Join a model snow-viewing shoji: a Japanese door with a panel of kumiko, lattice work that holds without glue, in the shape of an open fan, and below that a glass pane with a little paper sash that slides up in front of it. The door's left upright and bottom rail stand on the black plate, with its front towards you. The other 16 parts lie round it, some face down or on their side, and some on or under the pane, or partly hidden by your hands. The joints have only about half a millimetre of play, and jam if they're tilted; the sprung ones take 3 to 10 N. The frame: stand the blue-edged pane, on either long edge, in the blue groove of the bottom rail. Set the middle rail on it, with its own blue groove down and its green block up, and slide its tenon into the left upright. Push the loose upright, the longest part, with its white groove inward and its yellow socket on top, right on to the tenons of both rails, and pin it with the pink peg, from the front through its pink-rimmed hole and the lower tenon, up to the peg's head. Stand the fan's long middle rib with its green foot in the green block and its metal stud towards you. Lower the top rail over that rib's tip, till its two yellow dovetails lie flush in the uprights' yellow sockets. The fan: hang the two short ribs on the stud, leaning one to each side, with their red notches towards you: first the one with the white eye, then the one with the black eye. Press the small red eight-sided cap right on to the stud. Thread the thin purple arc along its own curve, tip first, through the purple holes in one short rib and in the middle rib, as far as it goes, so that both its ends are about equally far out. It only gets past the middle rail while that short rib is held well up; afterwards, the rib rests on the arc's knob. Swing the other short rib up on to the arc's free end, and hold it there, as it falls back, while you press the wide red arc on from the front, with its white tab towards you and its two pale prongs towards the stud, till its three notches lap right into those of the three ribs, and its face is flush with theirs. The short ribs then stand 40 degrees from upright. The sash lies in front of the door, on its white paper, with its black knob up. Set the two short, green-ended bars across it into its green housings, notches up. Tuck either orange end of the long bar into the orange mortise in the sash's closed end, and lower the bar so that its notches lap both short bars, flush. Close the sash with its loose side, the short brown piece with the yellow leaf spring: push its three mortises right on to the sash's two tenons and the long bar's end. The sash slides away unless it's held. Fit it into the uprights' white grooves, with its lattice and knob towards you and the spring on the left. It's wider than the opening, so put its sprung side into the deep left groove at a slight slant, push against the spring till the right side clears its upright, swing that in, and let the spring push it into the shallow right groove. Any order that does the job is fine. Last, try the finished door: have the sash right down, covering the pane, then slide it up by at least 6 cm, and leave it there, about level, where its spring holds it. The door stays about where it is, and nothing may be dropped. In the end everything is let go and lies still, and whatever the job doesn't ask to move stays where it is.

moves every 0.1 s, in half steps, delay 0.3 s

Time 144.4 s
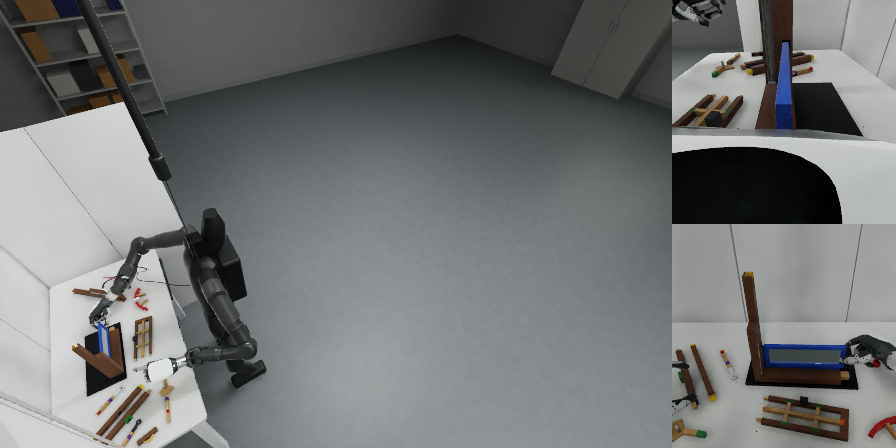C546 R194905450549528417413502450010e222856550 L278883392412544516456433440055e390894418

R497498498
R497498498
R497498498
hold
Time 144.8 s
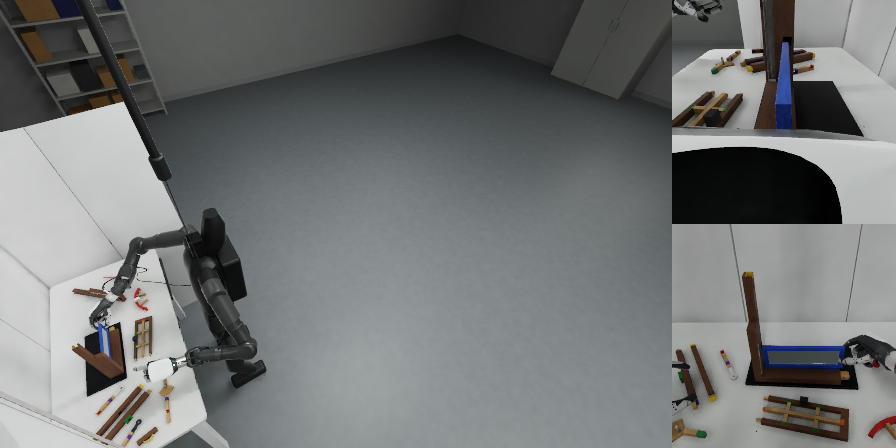C546 R194905450549529418414502449010e221855549 L278883393412544516456433440055e390894419

hold
hold
hold
hold
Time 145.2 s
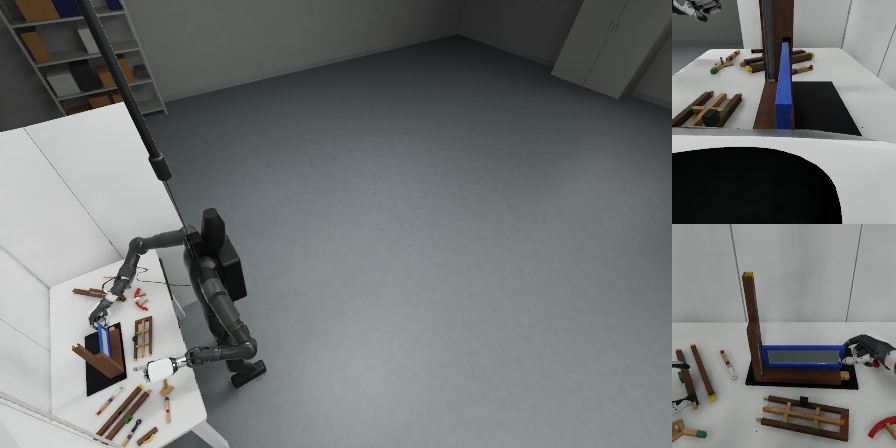C546 R194905449549529418414501450010e221855549 L278883393412544516456433440055e390894419

R499496502
R498494503497500498493
R499502502
R502512501
R501520503
R503522502e500504493
R504516501e500498493
R503514499501498498493
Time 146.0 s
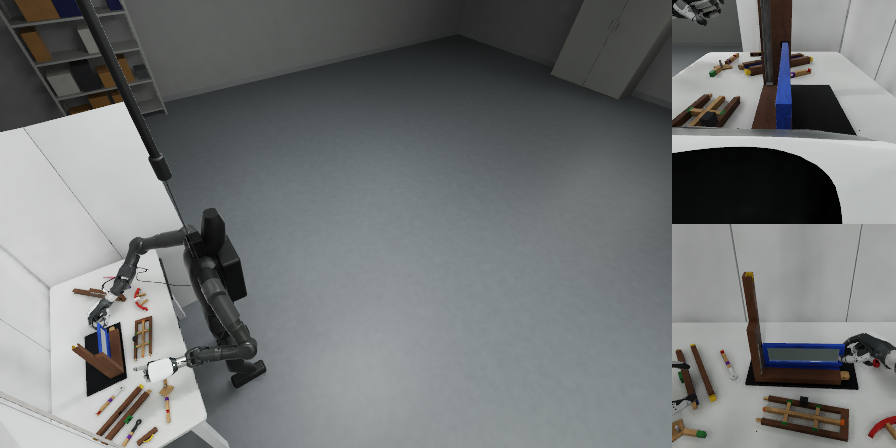C546 R193905449548527417413501450010e221855548 L278883393412544516456433440055e390894419

R501510496498498499493
R501512496
R501516498498500499493
R503514502
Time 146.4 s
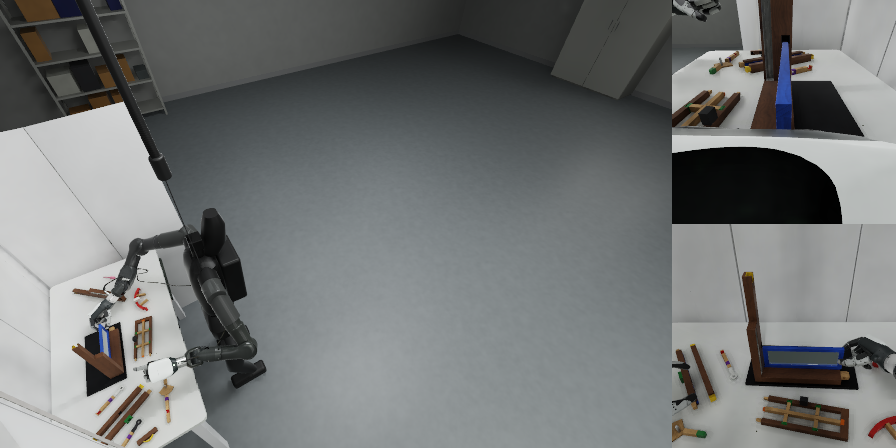C546 R193907449549526417414501449010e221856547 L278883393412544516456433440055e390894419

R503510502
R502506504
R502504508
R500506507
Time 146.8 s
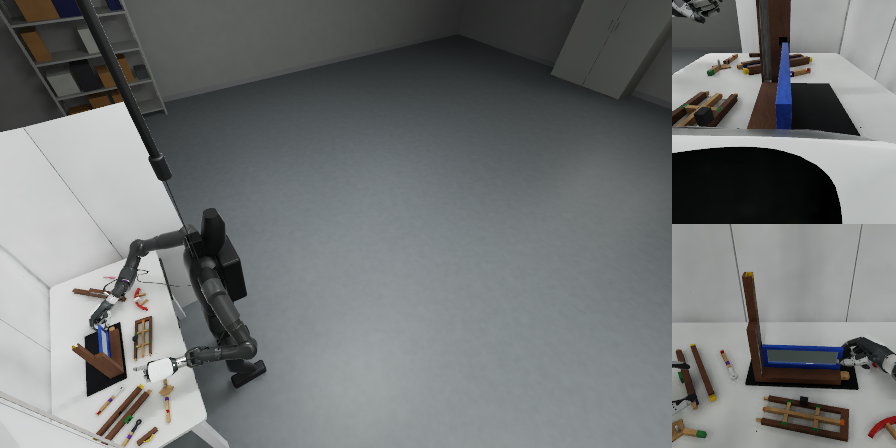C546 R193908448549525416414500450010e222857547 L278883393412544516456433440055e390894419

R501506506
R501506506
R501506506
R501506506
R502504504
R501504506
R499504504
R501504503
R502504501
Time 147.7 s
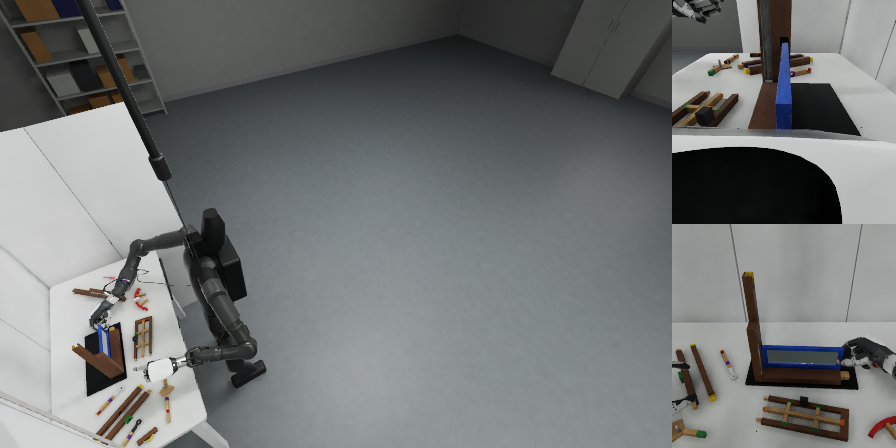C546 R193908449549525416414500449010e222857547 L278883393412544516456433440055e390894419

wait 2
R502492501
R503484502
R505476503
R506474502
R502472497502500501493
R494468494504500501493
R494476491
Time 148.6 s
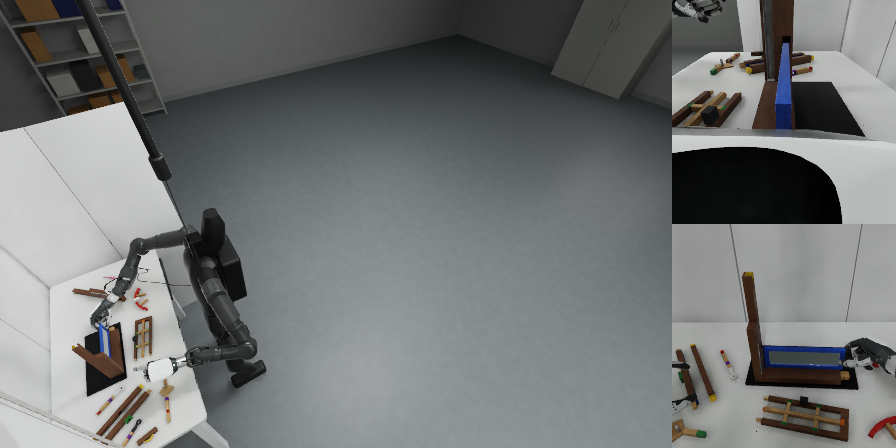C546 R194907451549526417414501450010e221855549 L278883393412544516456433440055e390894419

R495488489498498503493
R499496490
R501496491
R503494492
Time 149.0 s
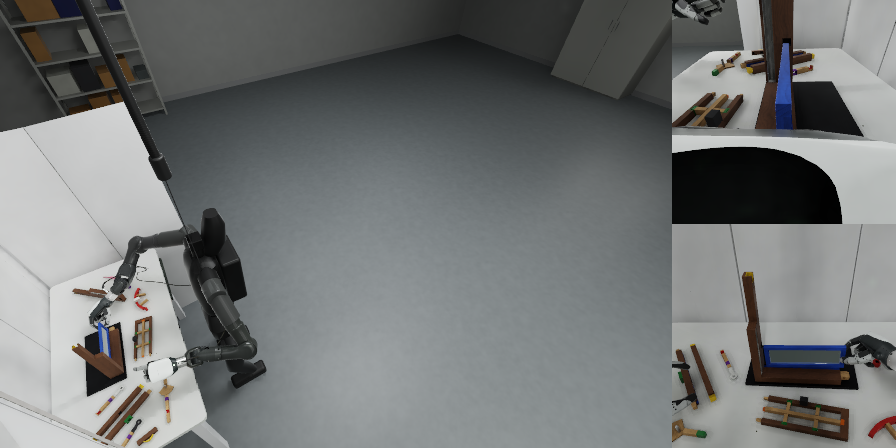C546 R194905451549528418414502450010e221853549 L278883393412544516456433440055e390894419

R503492492
R503492492
R502494494
R501496496
R499496497
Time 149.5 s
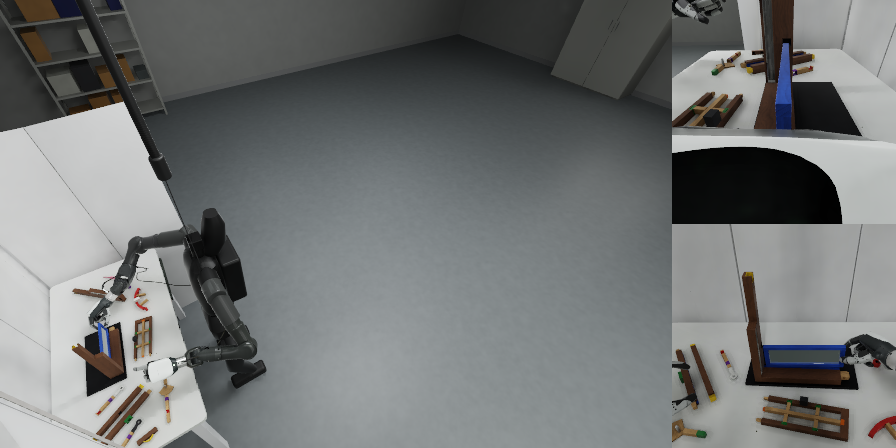C546 R194905450549528418414502449010e221853549 L278883393412544516456433440055e390894419

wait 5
R497494501497502501493
R496492502
R499502502
R502516501
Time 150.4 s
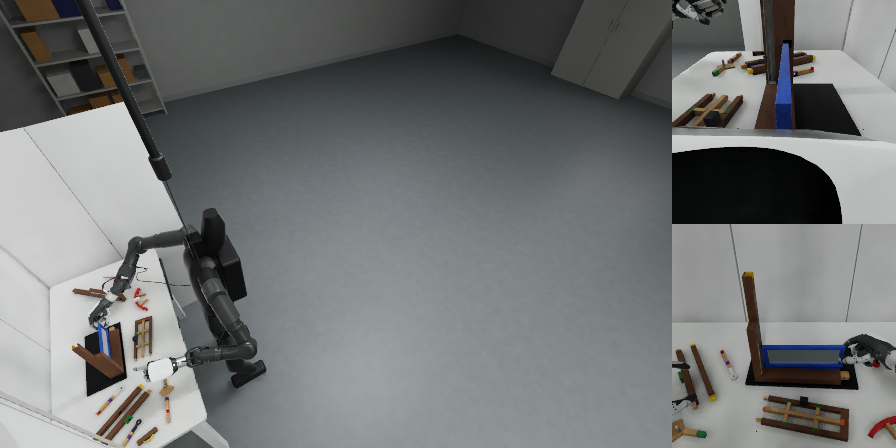C546 R194904450549528417414501449010e221853548 L278883393412544516456433440054e390894419

R501522503
R502526504
R502520504
R502518501499500497493
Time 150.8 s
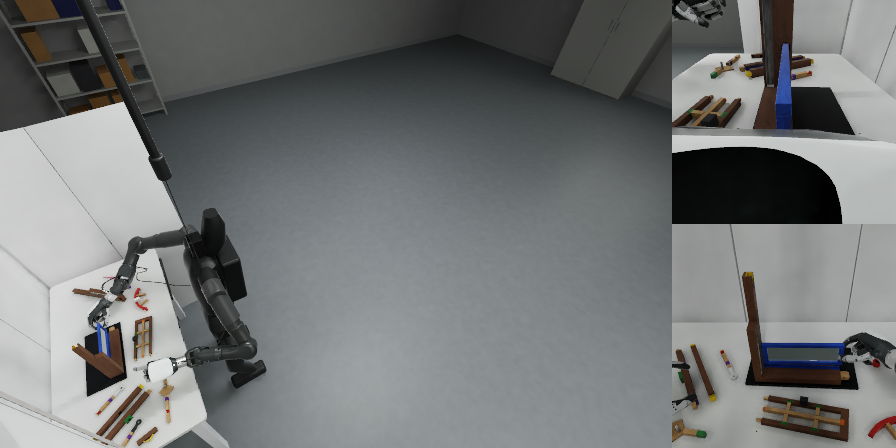C546 R194904449549527417414500449010e221854548 L278883393412544516456433440054e390894419

R502518497498500496493
R502518497
R503516499497498498493
R502512501
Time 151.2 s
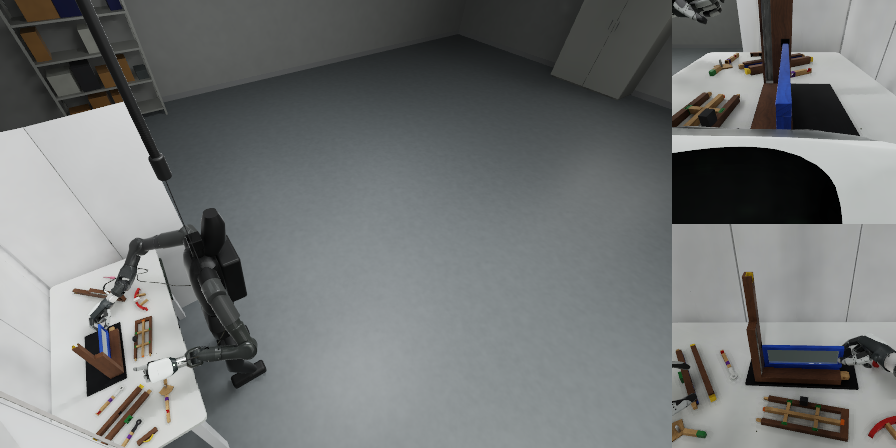C546 R193906449549525416414500450010e221856548 L278883393412544516456433440054e390894419

R501510503
R501504506503502499493
R500504507
R501504506
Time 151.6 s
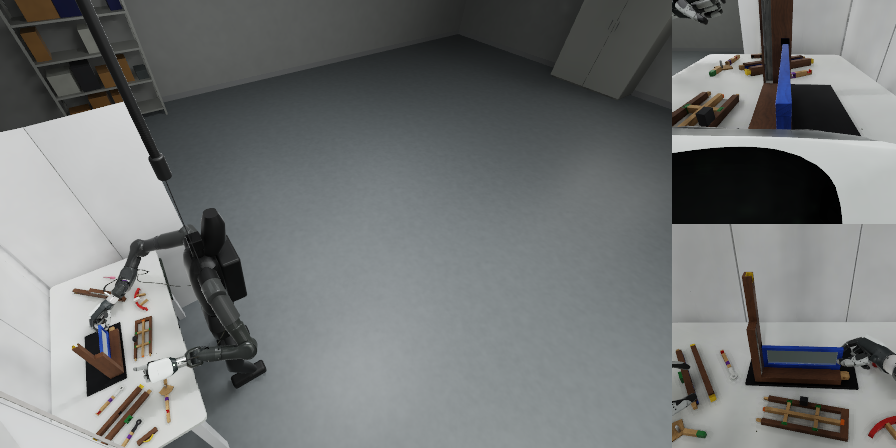C546 R193908448550524416414500449010e222857547 L278883393412544516456433440054e390894419

R500506507
R498504506
R498506506
R498506506
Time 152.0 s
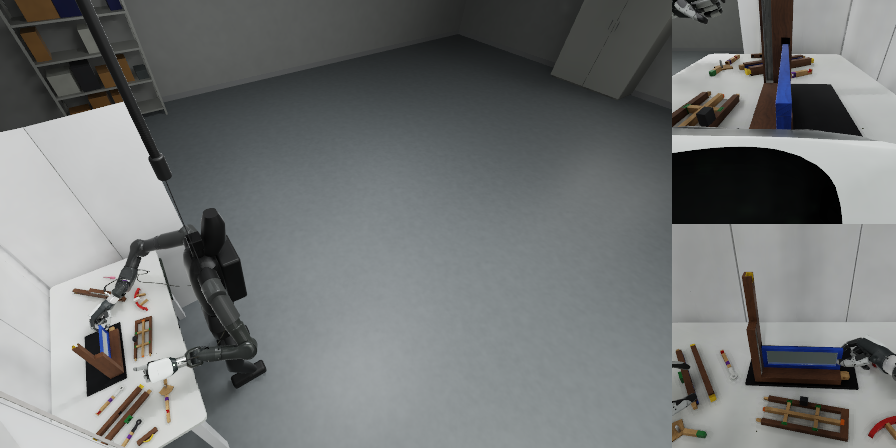C546 R194908448549524416414500449010e222857547 L278883393412544516456433440054e390894419

R498504506
R499504504
R499504502
hold
hold
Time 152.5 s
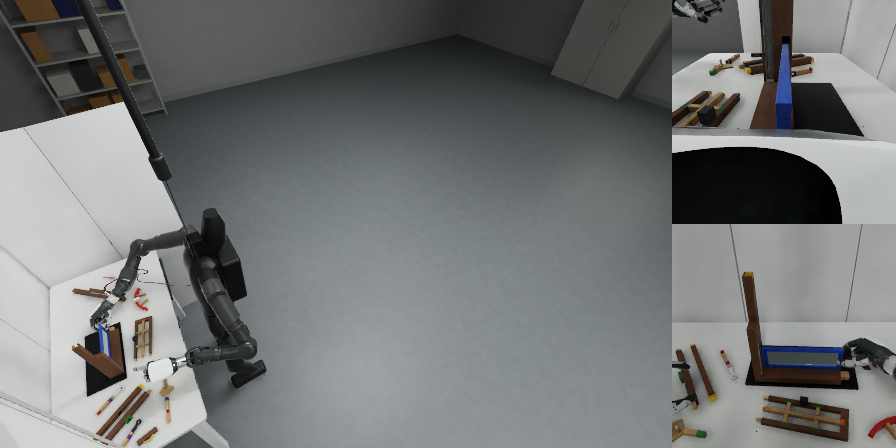C546 R194908449549525417414500449010e222857547 L278883393412544516456433440054e390894419

R501500498499500497514
hold
hold
R502500501500500500495
R502500501500500500494
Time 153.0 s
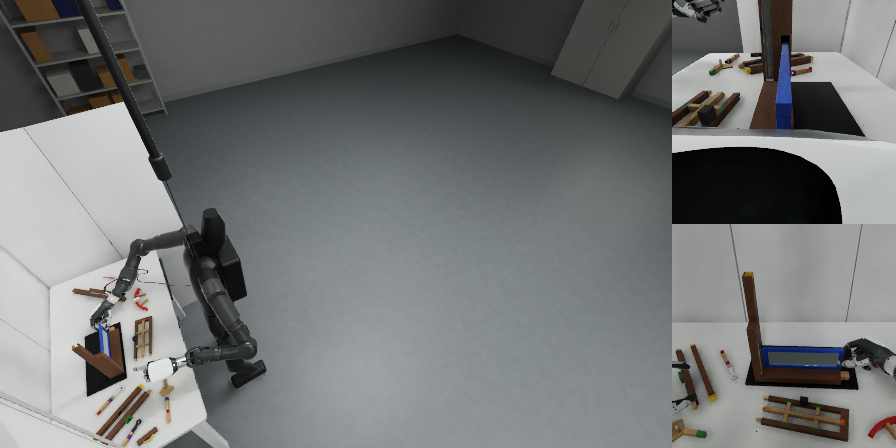C546 R193908449549524416414501450013e222857547 L278883393412544516456433440054e390894419

hold
hold
hold
hold
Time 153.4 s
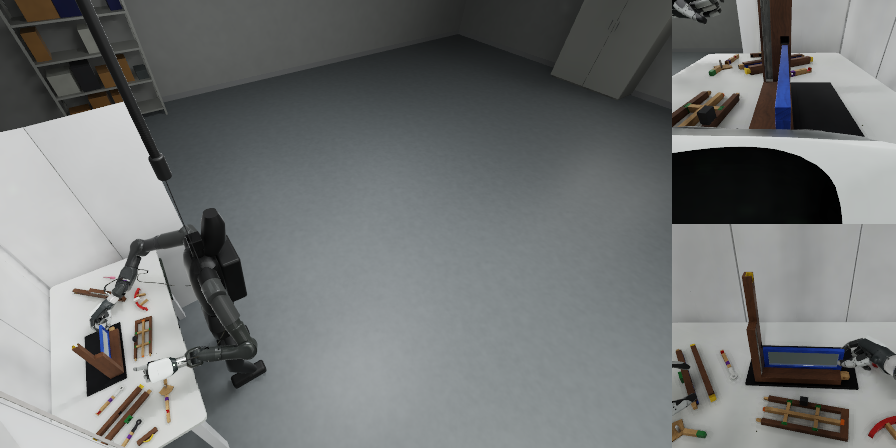C546 R193908449549524416414501450014e222857547 L278883393412544516456433440054e390894419

R500498500501498503515
R501496503501498503515
R501498503501498503509
R499498502501498503505
R493498510
R488496521
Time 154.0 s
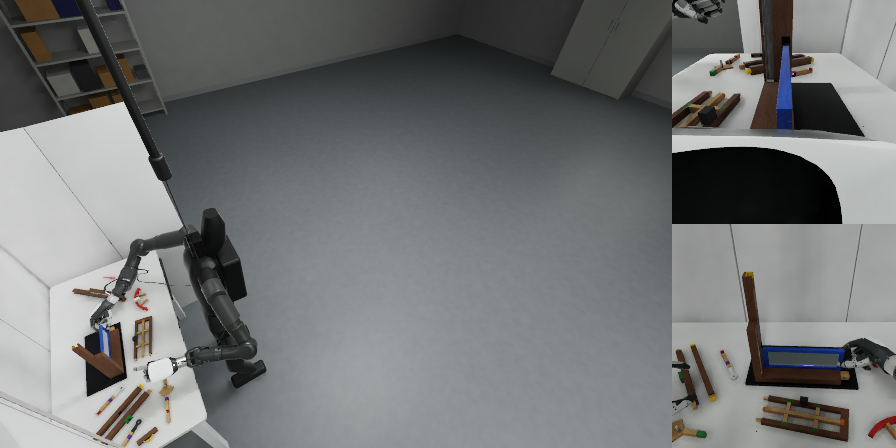C546 R194908449549524417414501449019e222857548 L278883393412544516456433440054e390894419

R485496526
R485498526503502499500
R489498519
R493500517
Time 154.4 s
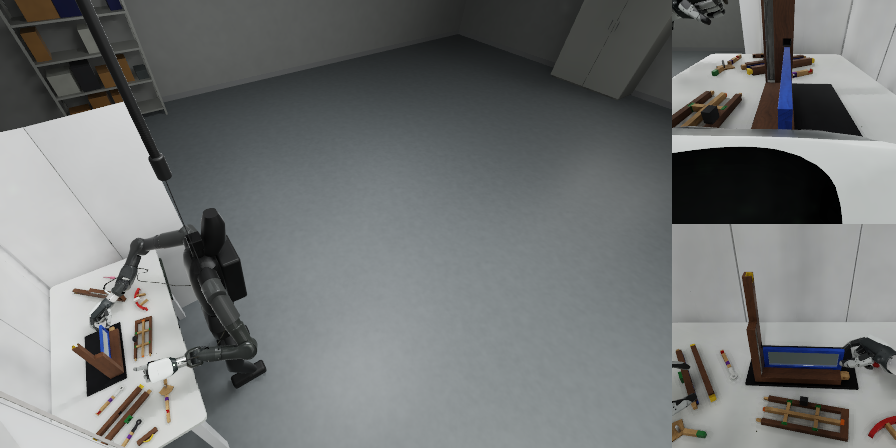C546 R192907452549524417414500449020e222856550 L278883393412544516456433440054e390894419

R493498514
R492498516
R492498516
R492500512
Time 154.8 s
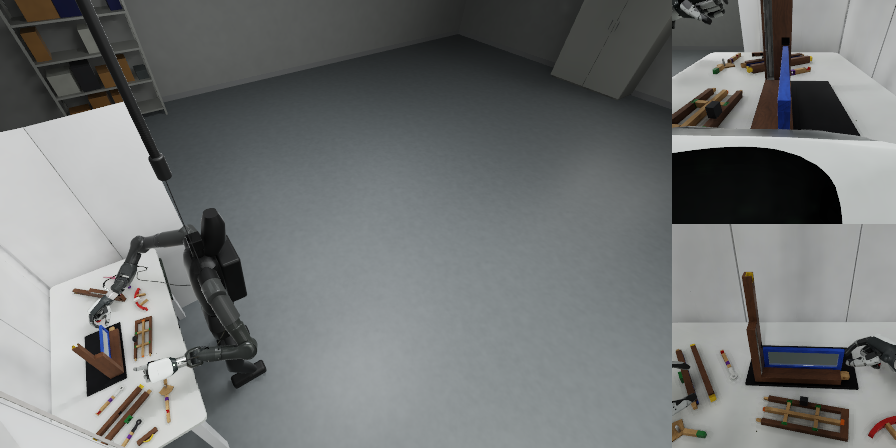C546 R190906455549525417414500449020e221855552 L278883393412544516456433440054e390894419

R497502505
hold
hold
hold
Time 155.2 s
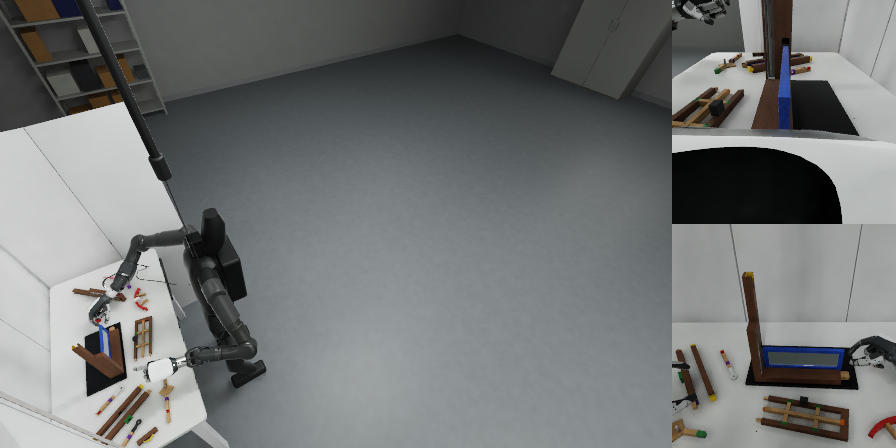C546 R189906457549525417414500449020e221854554 L278883393412544516456433440054e389894418

R492484526496496502505 L488506504492506497500
R484468549491494506505 L474510509484512492500
R476470554493496507500 L473510508486510493500
R484476559493498507508 L471504507483510493500e477500484
R494472563489496509508 L470506509481512492500
R496470570488494511506 L469506510481514492500
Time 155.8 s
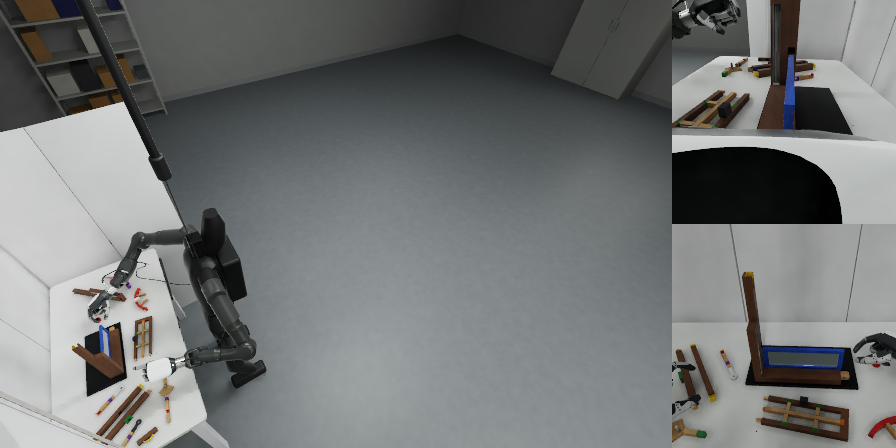C546 R187901463551523417415496447021e222852560 L276885394414548517451431447054e388894417

R501482578490498515509e525514574 L469506510481514492495
R508488578490500515509e532522577 L471506507478512493495
R515494578488502511506 L472506505478512493500
R522504578490508515509 L474508507480512491500
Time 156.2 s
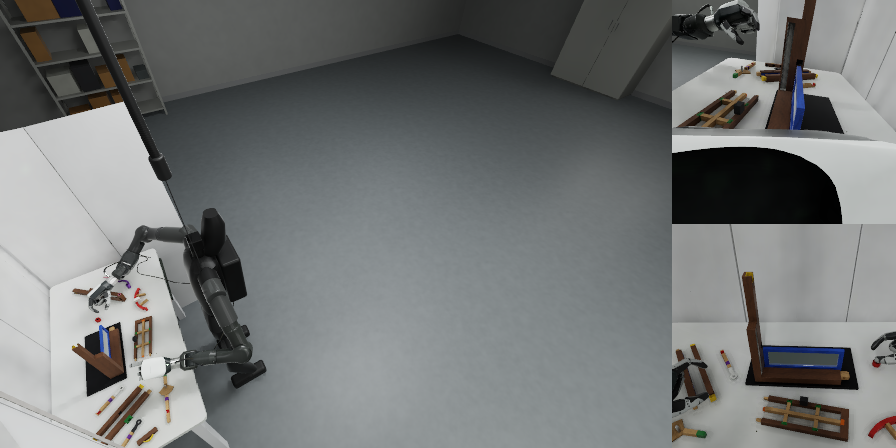C546 R186895475552521418419483444027e224851571 L270887397419555518443429460053e384893413

R530512573492512516509 L476508503478512490500
R539518567491510513507e547530566 L477508502478512490500
R549524560494518516510e553538565 L477510499473514489500
R550528558493528517509 L475514498470514487500
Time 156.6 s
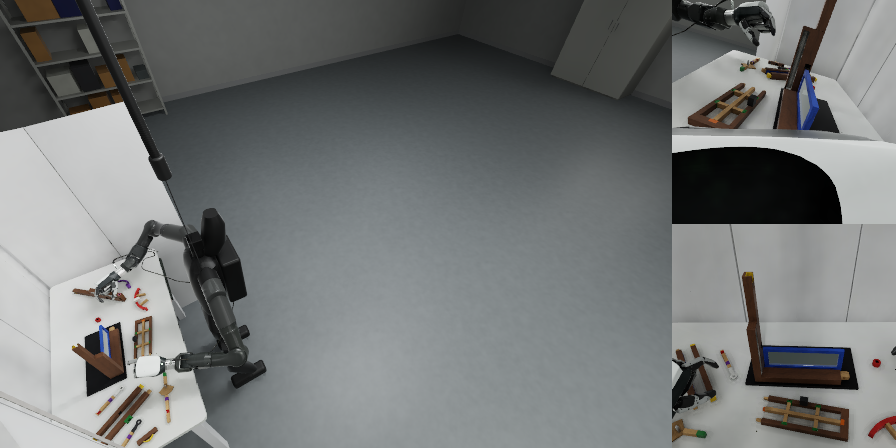C546 R190894489546520414419470449034e231855584 L266889399424562516436428475051e380890408

R555522540495528518509 L476516493468514486495
R555514522499526519507 L478514490468514486495
R548492508499524523506 L482516483467514485500
R540478501499520526505e533542512 L484514477467512485500
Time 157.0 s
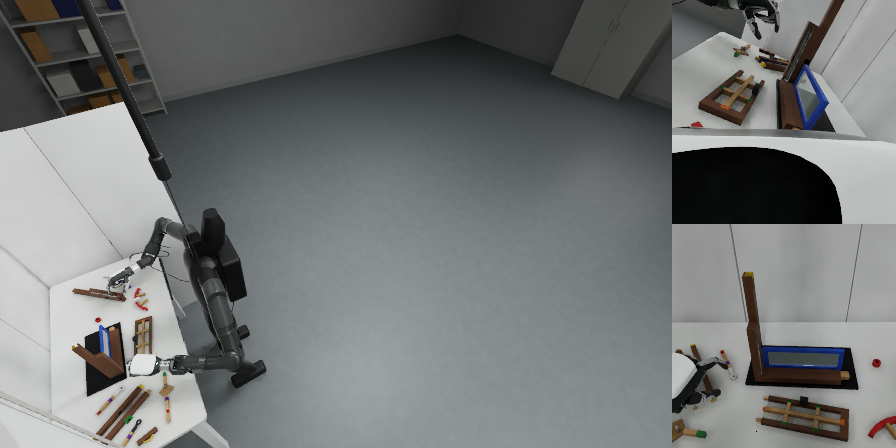C546 R198898499529522407418456463041e239860593 L262893399431571511428431494048e376887402

R534462504501518527500e536540515 L489516471467510485500
R527450511498518528500 L491514467467510485500
R522446517497514527500 L494514462468508483494
R522448522496512524500 L496512456467508485494
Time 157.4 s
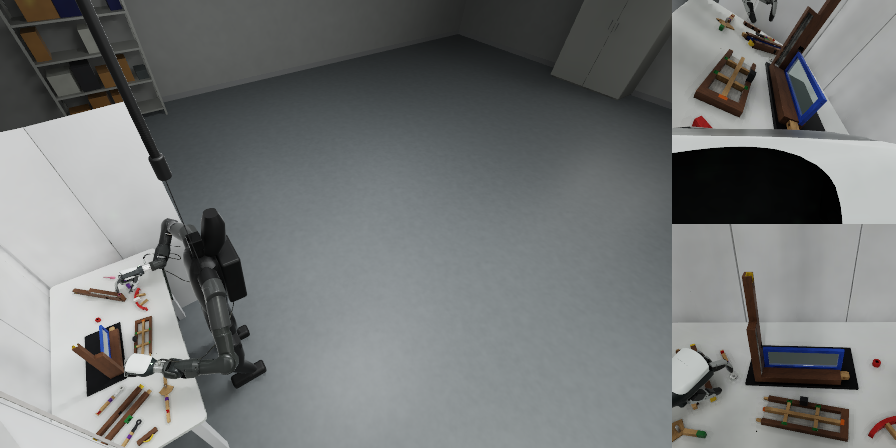C546 R205894500510528405423441475043e244865596 L259898397439579501421440515046e372881396

R513470516498506513500e535522519 L497510450465508484500e482444459
R506490509e535526516 L501510445466506482500e482438459
R498502506 L503504435465504484500
R501504503 L503498427464502485500
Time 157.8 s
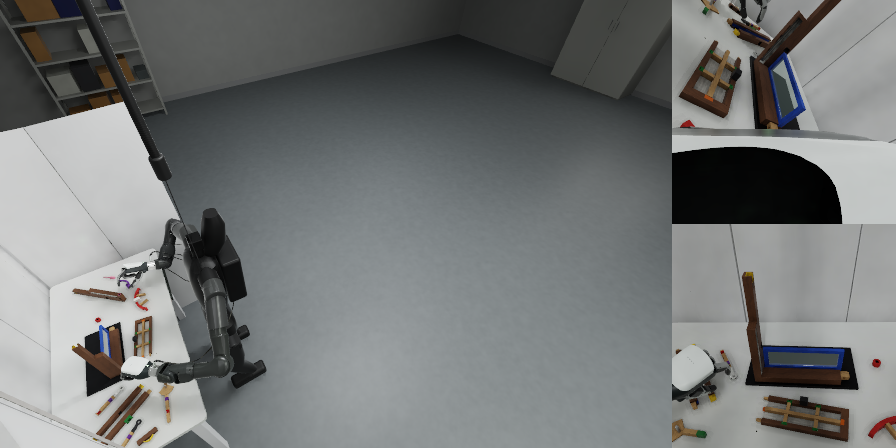C546 R208884503499527404433429481043e248868599 L259903391449585487416455531041e368875391

Re522522503 L509502426465502484495
Re527528503 L511504426466502482495e486442471
R498502503 L514502425470500484500e486440474
L511494426472498488500
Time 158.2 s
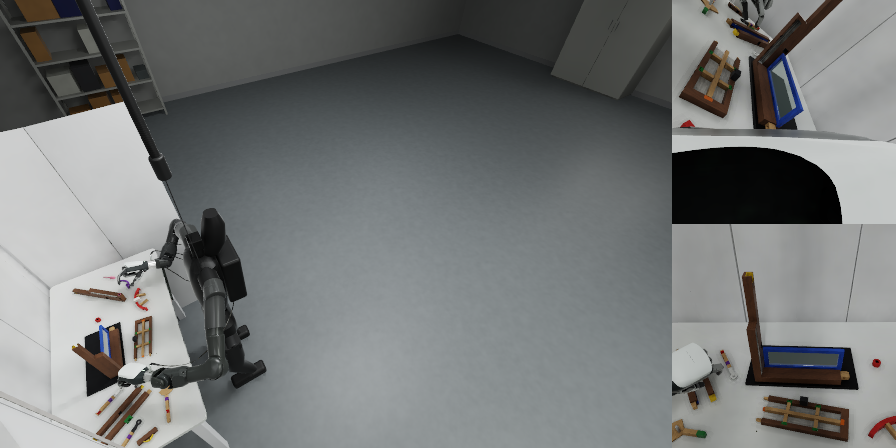C546 R208884503499527404432429481043e252871601 L260906380458585469413473542038e365866386

L505486436477498494500
Re525524502 L504490459486500495500
Re529528503 L503502473491500496500e490472491
L502508475491500496500e488474489
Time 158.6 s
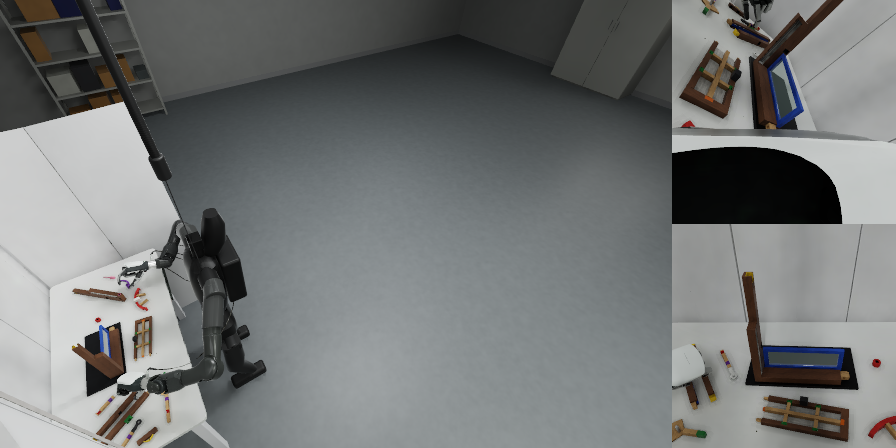C546 R208885504498527404432429482043e255874601 L263908368467583454411490545036e363859382

L500500471491498496500
L496494473493498500500
L497496479493500500500
Re520518499 L501502481494500498500
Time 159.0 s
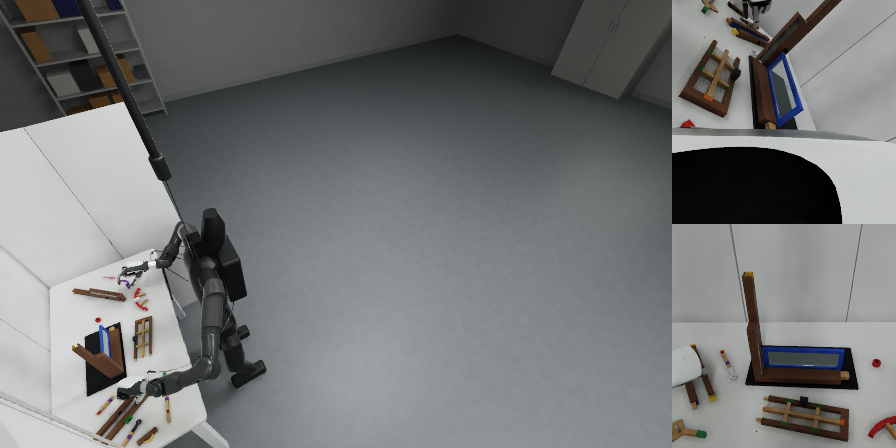C546 R208885504498527404432429482043e257876601 L264911364471582451411497546036e362856381

Re520520499 L500504483
L498502484496498499500e489482495
L498502492e492482494
L494492494
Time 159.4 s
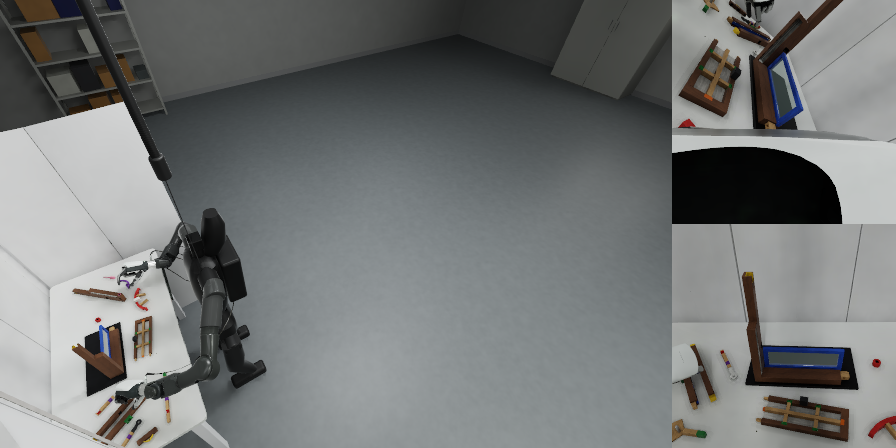C546 R208885504498527404432429482043e258877601 L265911360472580447411499545036e361855381

L493486493
L496490495
L498492496
L499494497
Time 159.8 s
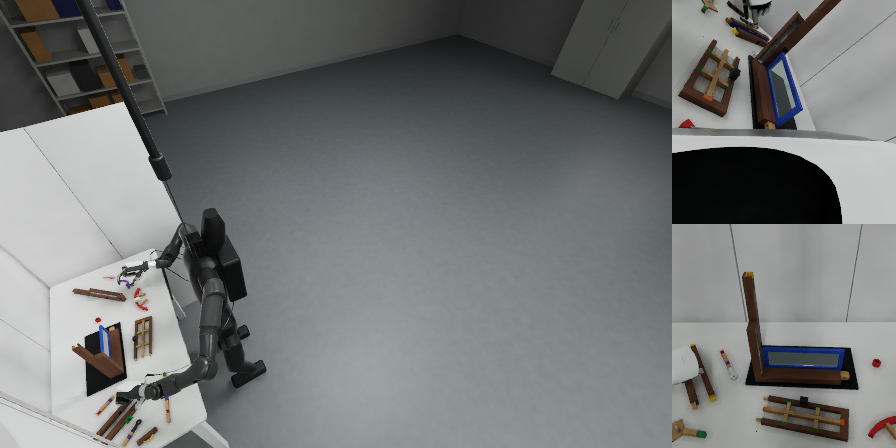C546 R208885504498527404432429482043e259878601 L265913360473580446411501546036e359853380

L499496497
hold
hold
hold
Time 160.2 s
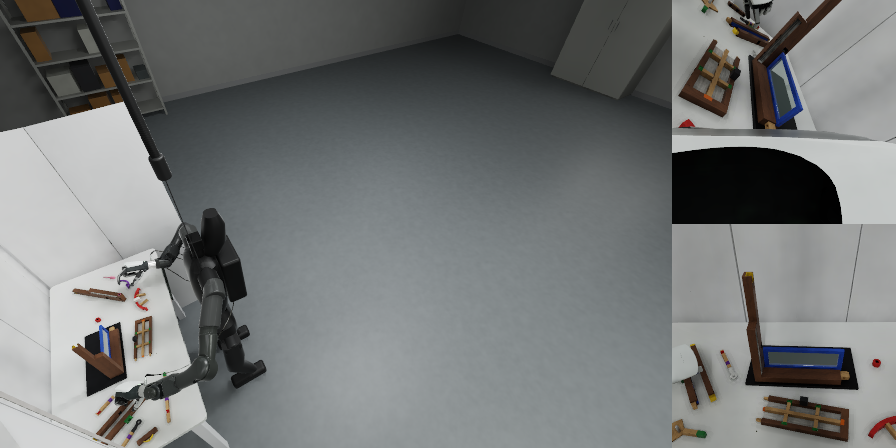C546 R208885504498527404432429482043e260878601 L264912360473580446411500545036e359853380

hold
L499516497
L499526494
L500532493
L499534502
L501524503
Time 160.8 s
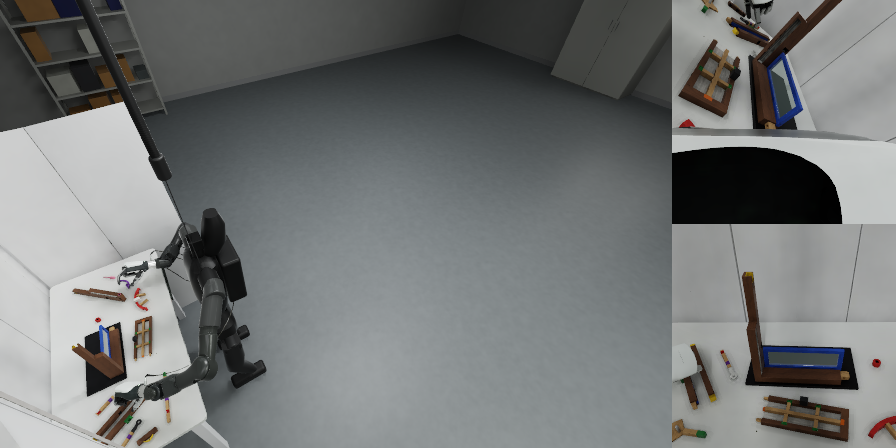C546 R208885504498527404432429482043e260878601 L264912358472579445411499545036e359854380

L499520502
L499520502
L499522502e487500501
L497522501501502498495e486500500
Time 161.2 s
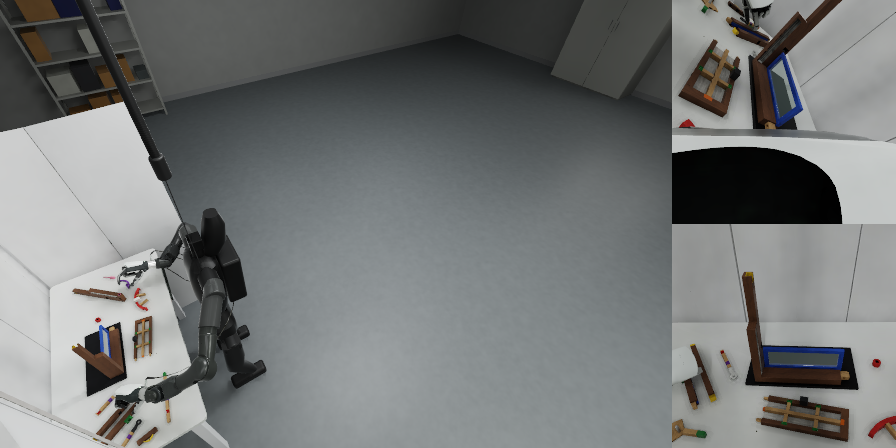C546 R208885504498527404432429482043e260878601 L264915357472579446411499545036e357856381

L493518496498502499495
L489506498
L493506503
L495504504
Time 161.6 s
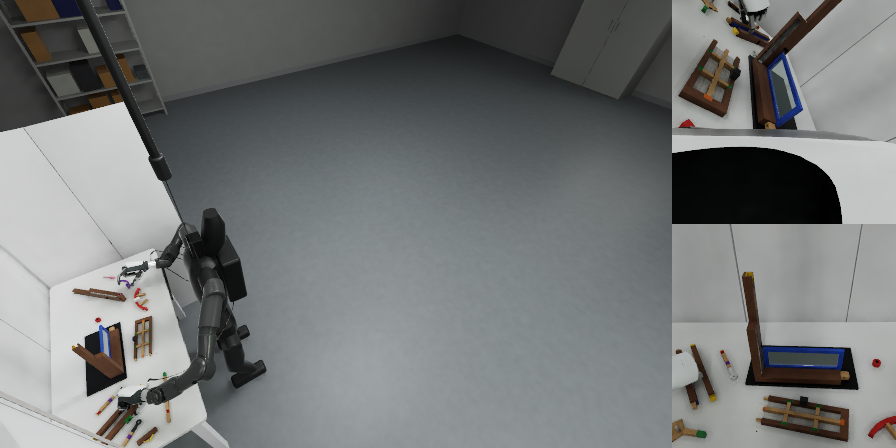C546 R208885504498527404432429482043e260878601 L264920357473580446411500545032e356856381

L498502503
hold
L499502502500500500471
L499502502500500500471
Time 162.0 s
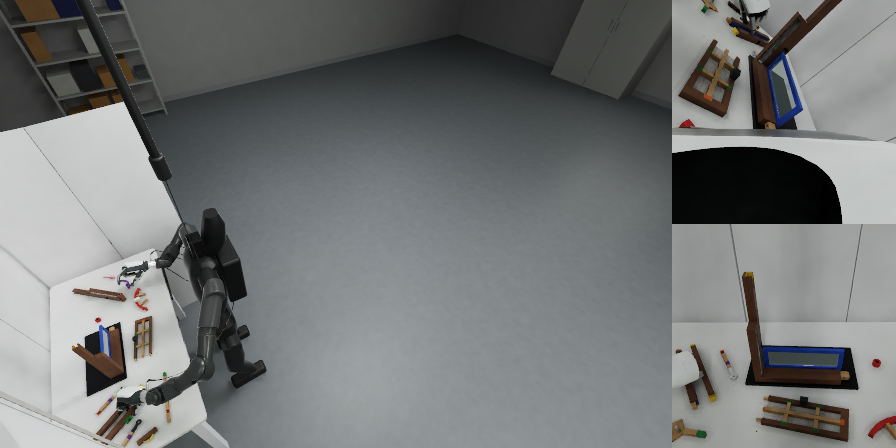C546 R208885504498527404432429482043e260878601 L264920357472579446411500545032e355857381

L499502502500500500485
L499502502500500500485
L500502500500500500485
hold
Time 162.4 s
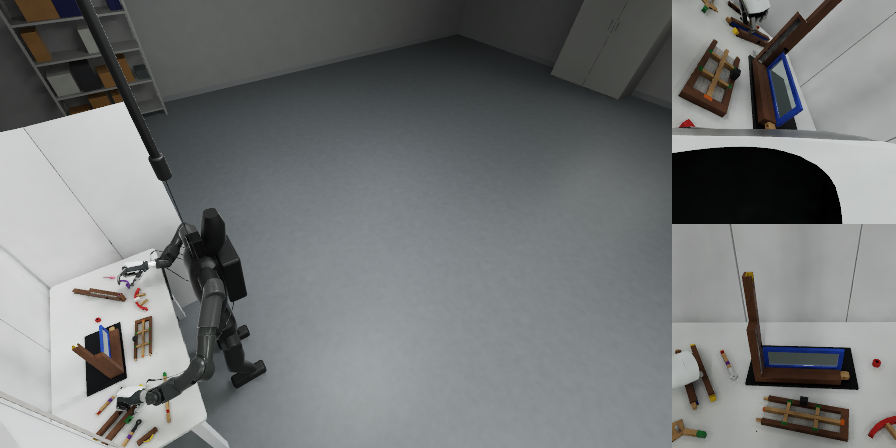C546 R208885504498527404432429482043e260878601 L263920357472579446411500545019e355856381

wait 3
L502486501
L503472502
L502446511503502499490
L499424512
L497432508502502501490
Re511510498 L495440525505502503490
Re513512499 L497448544509500501490
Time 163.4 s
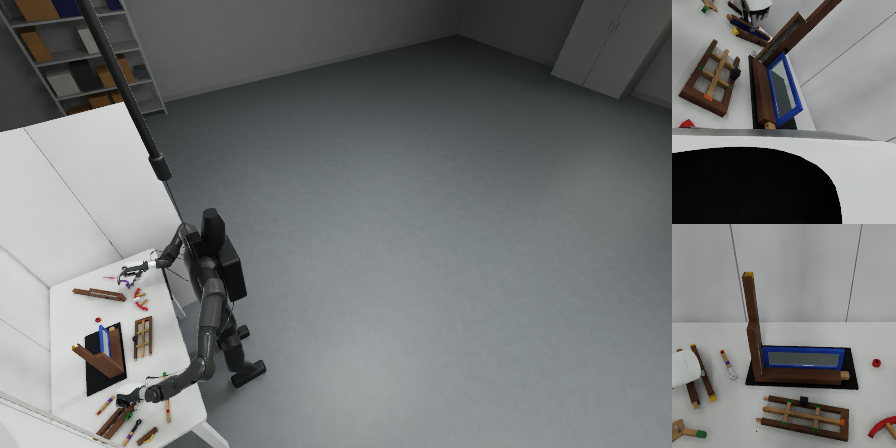C546 R208885504498527404432429482043e260879601 L263914360473580447411500546019e357854380

L495448554511502502490e512464493
L495446557509504504490e510462492
L497442554508502503490
L499444552509502501490
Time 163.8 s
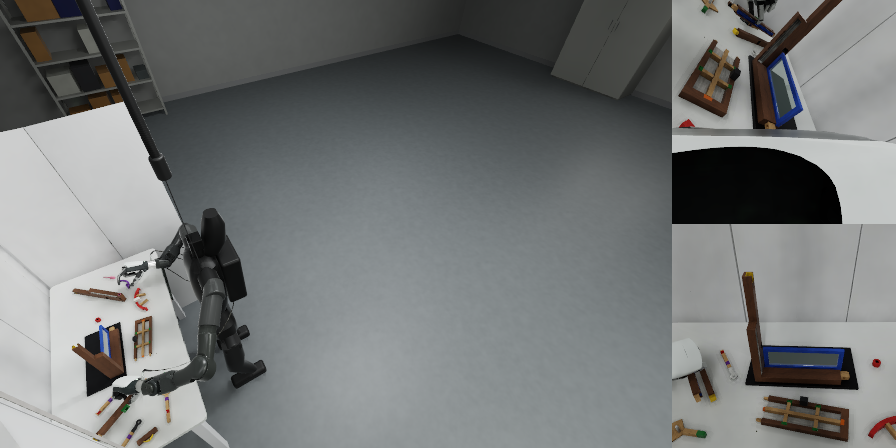C546 R208885504498527404432429482043e261880601 L262905368471584453411496546019e359848379

L501446556510502499490
L504448558510500499490
Re513512499 L505450557508500498490
Re514514497 L509452559509502497490
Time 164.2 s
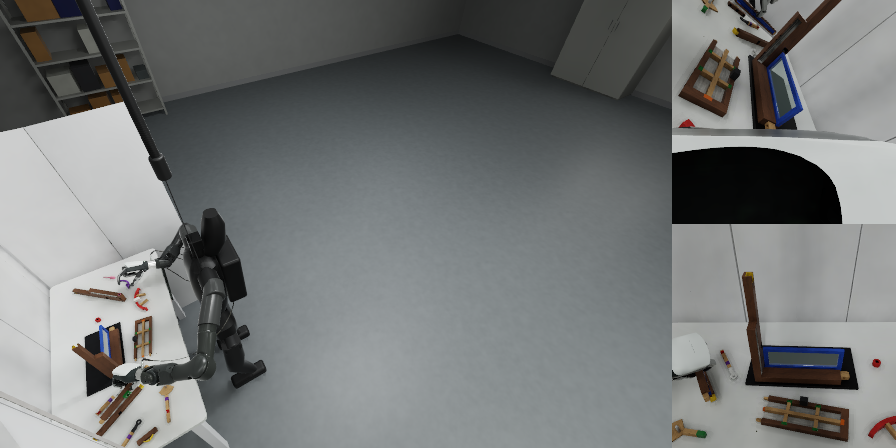C546 R208885504498527404432429482043e261880601 L262897379472587460412493547019e361843378

L510452560509502497490
L511452558509502497490
L515454561509502494490
L519456561509504494490
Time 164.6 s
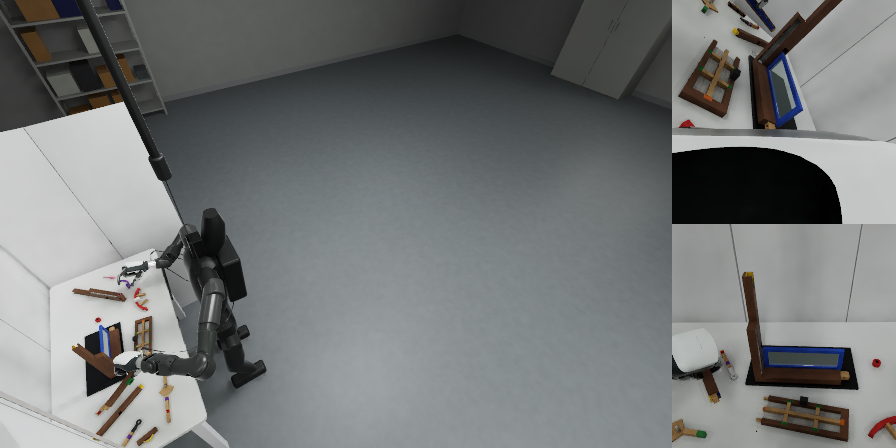C546 R208885504498527404432429482043e263881601 L263890391475591467412493546019e361839378

L517458560509504494490
Re514514497 L521460558506504492490
Re517516497 L526460558505504489490
L526460558507506490490
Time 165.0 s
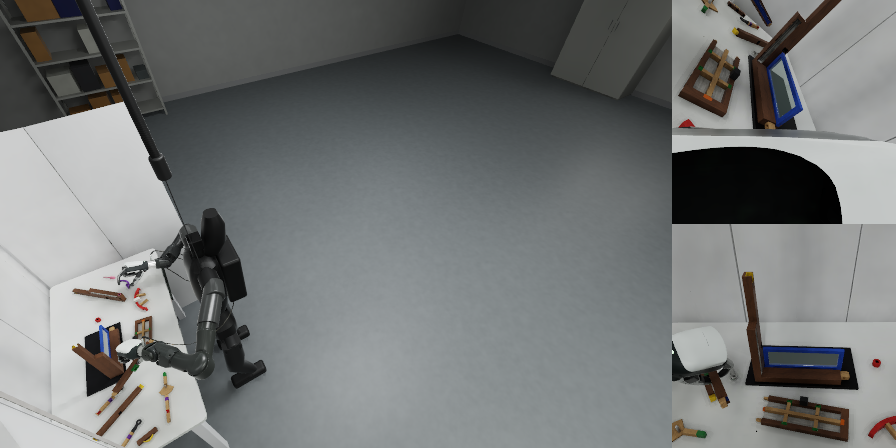C546 R208885504498527404432429482043e263882601 L267884404480595474412494547019e361836377

L527460557505506489490
L531462557502506487490
L530464559502508487490
R496490481503494502500 L524458562503508485490
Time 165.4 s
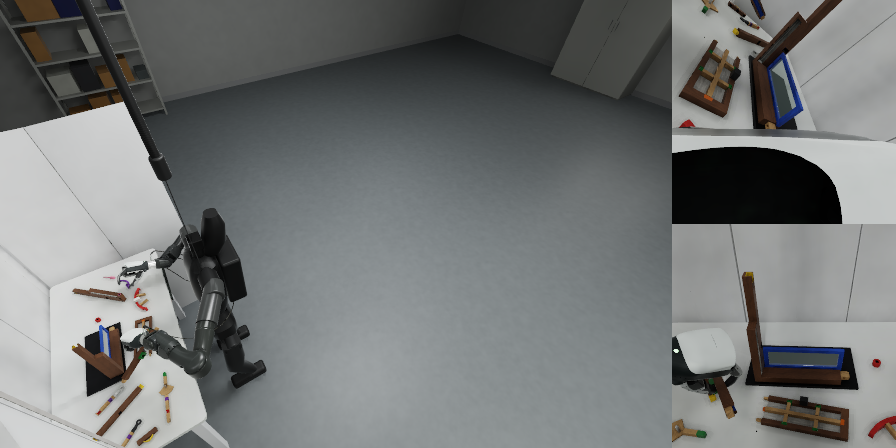C546 R208885504498527404432429482043e265883600 L273879415490598480413501548019e359832377

R492482461508486506500e475500483 L522456563503508481490e446478502
R489474459508484506500e470498480 L514456555501510484490e443480502
R486462464509484508500 L484454552506506487490
R484458463513484509500 L464450550509500487490
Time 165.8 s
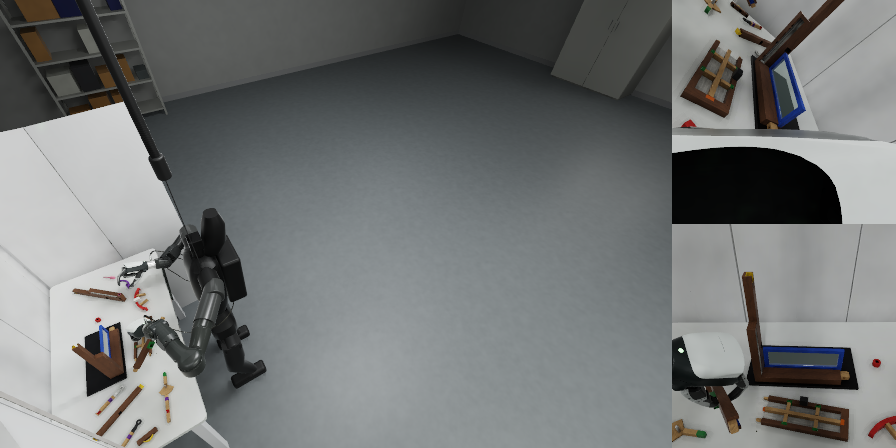C546 R208885501502530405433430476043e263883599 L280873426504599484415512551019e353827377

R485456466515484510500 L453448545509500490490
R489454471515486510500 L442454540512500493490
R492452476517486511500e462468491 L433460535515496496490
R493452478517486511500e467470492 L434464530517492497490
